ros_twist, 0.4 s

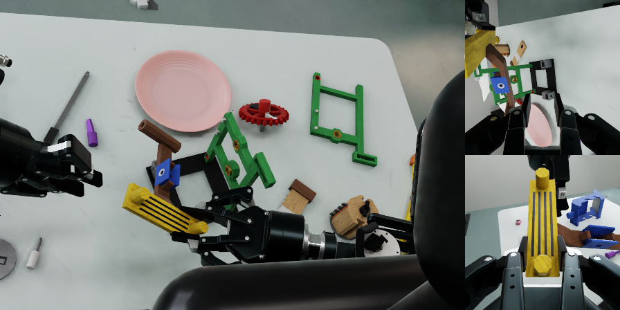R 224 56 199, 29 93 -22, 95 -31 -4, 35. L 299 182 178, -4 -75 -67, -5 67 -74, 34. Camera 3 203 857, 42 -30 -85, -15 -95 27

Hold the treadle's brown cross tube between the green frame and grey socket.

right_twist: {linear: {x: 0.002, y: 0.031, z: -0.116}, angular: {x: -0.43, y: -0.10, z: 0.16}}
right_gripper: {position: 0.018}
left_twist: {linear: {x: 0.008, y: 0.092, z: -0.075}, angular: {x: 0.42, y: -0.16, z: -0.19}}
left_gripper: {position: 0.035}
